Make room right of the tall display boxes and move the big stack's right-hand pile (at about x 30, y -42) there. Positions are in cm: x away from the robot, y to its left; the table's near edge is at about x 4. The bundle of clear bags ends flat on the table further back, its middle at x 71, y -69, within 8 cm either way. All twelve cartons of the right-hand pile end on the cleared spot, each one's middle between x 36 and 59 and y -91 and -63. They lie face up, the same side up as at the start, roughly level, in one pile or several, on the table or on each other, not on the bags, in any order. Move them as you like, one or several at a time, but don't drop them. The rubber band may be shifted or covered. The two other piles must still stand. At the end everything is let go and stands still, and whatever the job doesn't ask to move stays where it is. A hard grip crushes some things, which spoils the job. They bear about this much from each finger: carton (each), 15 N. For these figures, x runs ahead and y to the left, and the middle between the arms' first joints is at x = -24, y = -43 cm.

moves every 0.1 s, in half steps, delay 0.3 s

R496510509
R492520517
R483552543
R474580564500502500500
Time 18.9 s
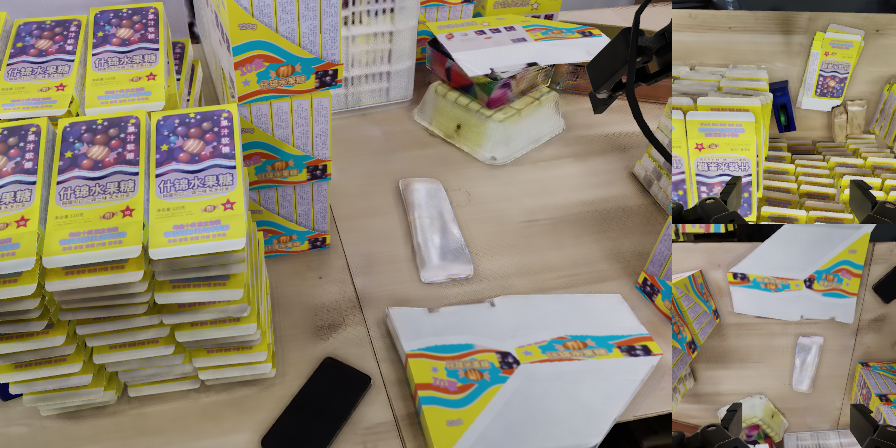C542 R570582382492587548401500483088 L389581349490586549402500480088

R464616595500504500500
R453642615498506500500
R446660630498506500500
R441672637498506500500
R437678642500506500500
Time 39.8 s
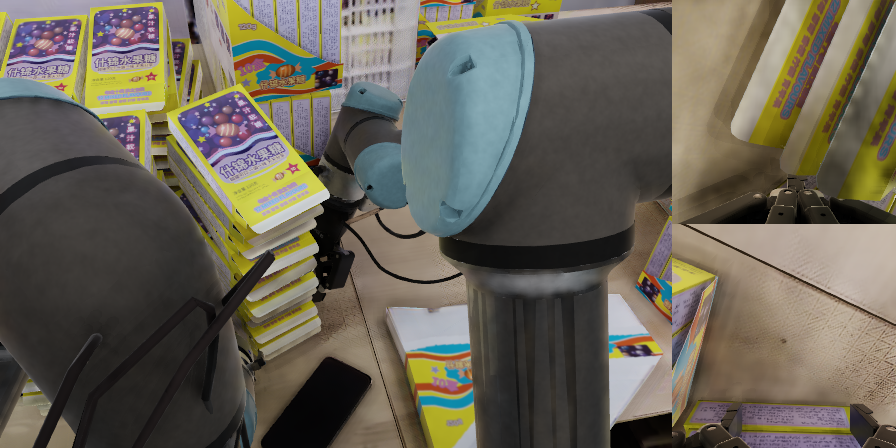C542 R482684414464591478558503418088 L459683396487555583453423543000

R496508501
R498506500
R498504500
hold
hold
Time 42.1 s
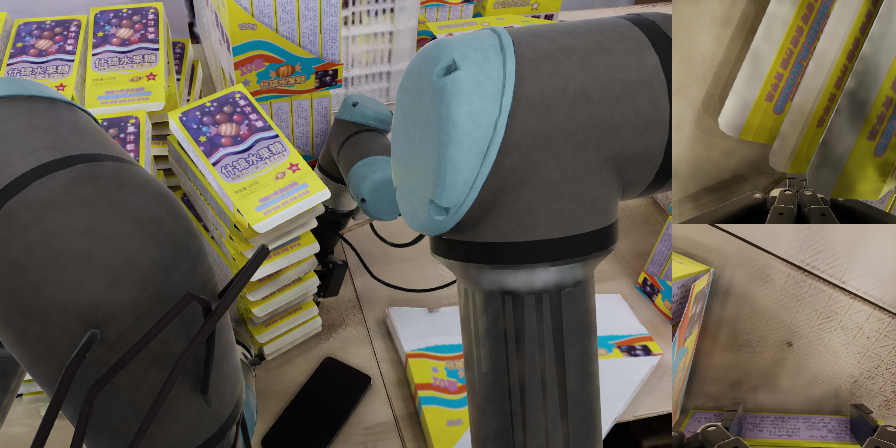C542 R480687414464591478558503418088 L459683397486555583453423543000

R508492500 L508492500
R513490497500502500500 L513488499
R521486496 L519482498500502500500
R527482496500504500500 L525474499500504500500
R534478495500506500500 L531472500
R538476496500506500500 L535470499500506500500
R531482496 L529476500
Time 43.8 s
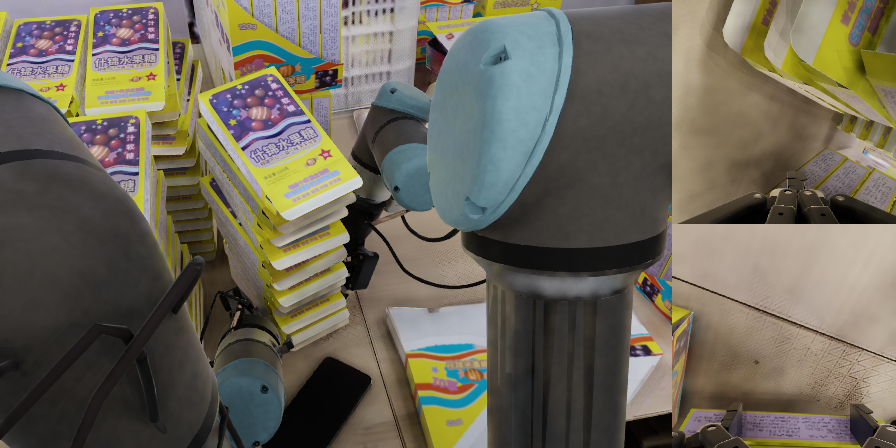C542 R492680413462590480553504415088 L470676397490555583456423546000

R530492502 L527488506
R534492503500504500500 L531486507500504498500
R536492503 L535486507
R542492503500506500500 L539486508502506498500
R546492504498506500500 L543486509502506498500
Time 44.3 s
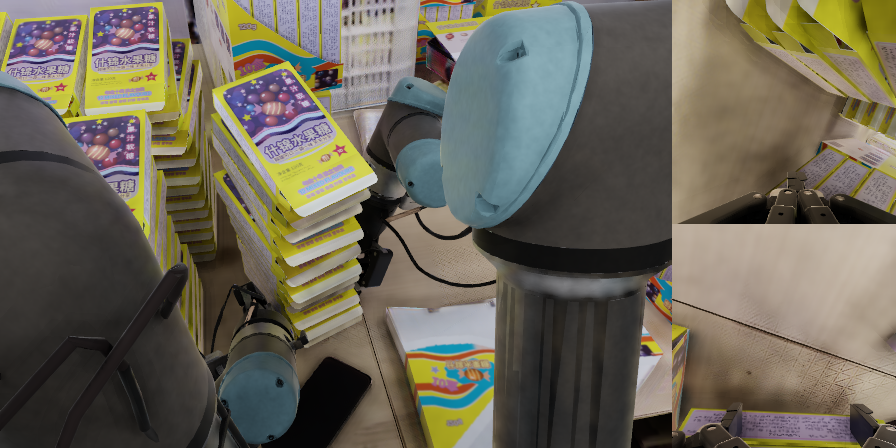C542 R497679413462591481552504414088 L474675398492556583457423547000

R548494506498506500500 L545486511502506500500
R548494506498506500500 L547488512500506500500
R550494506 L547490512500506500500
R549494508500506500500 L547492512500506500500
R549494508 L546492514500506500500
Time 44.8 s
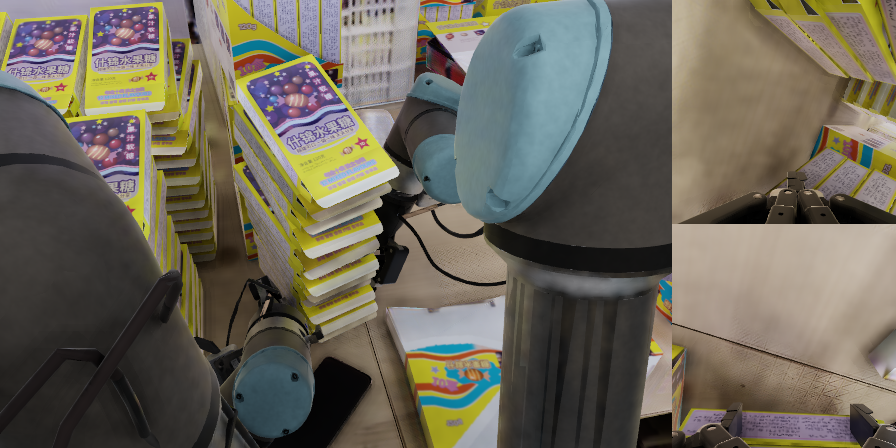C542 R503678413462591482549504413088 L479673399494555583457423548000

R549496508500506500500 L546492514500506500500
R549496508 L546494514500506500500
R549496508500506500500 L546496514500506500500
R549498510 L548496516500506500500
R549498510500506500500 L548496516500506500500
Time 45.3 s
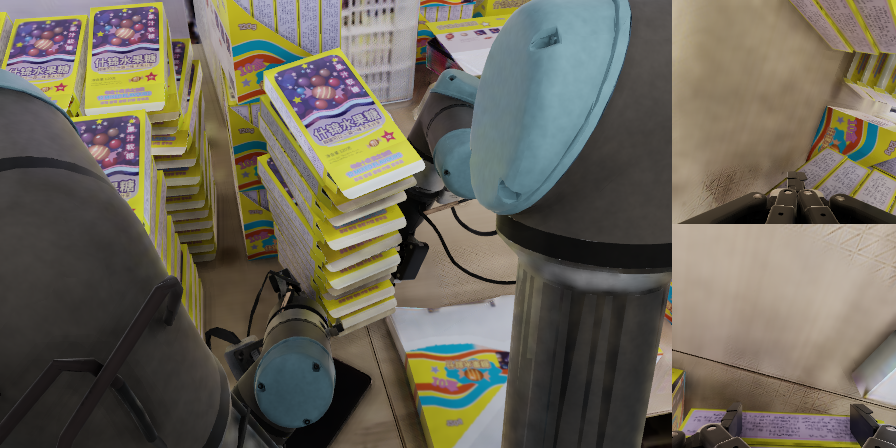C542 R510677415461591483547503412088 L486672401496555583459423549000

R549498512 L548496516500506500500
R549498512500506500500 L545496518500506500500
R549498512 L545496518500506498500
R548500514500506500500 L545498520500506498500
R548500514 L545498520500506500500
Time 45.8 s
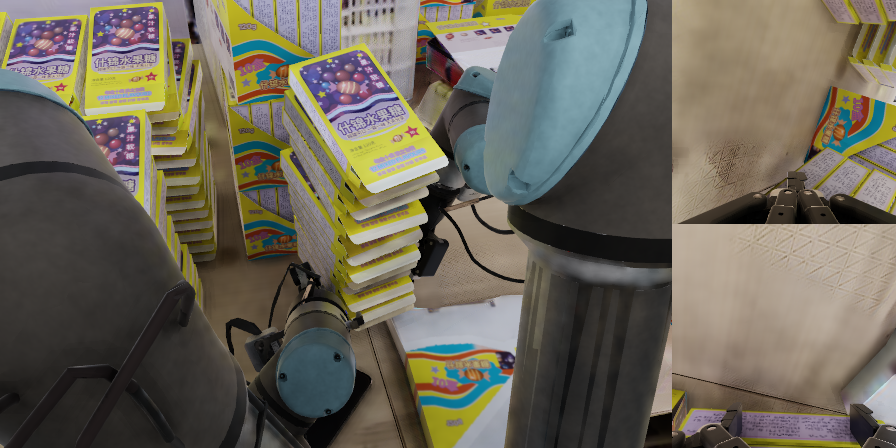C542 R518676417461591484544504410088 L494671404499555583461423550000

R548500516500506500500 L545498522500506500500
R545500518 L544498524500506500500
R545500520500506500500 L542500525500506500500
R545502522 L541500527500506500500
R544504524498506502500 L539500529
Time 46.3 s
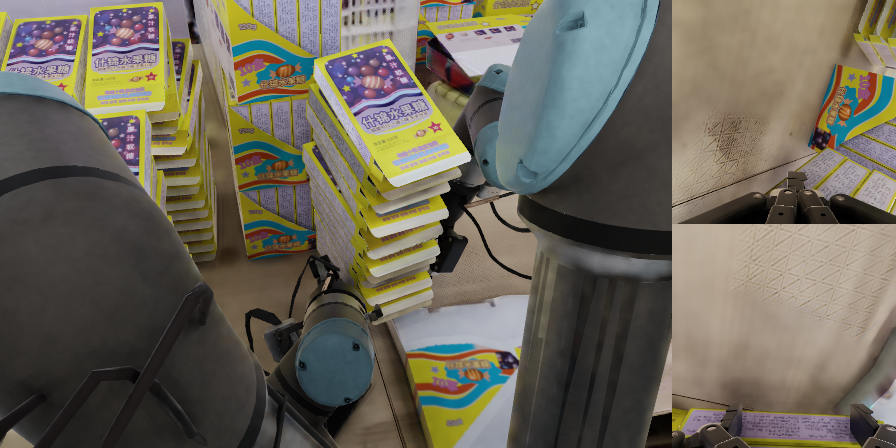C542 R524676418460591486542504409088 L500671406501555583462423551000

R542504525 L539500531500506500500
R539506529498506502500 L536502532
R537506530 L533502536500506500500
R534506534 L531504539
R529508537500504500500 L526504540
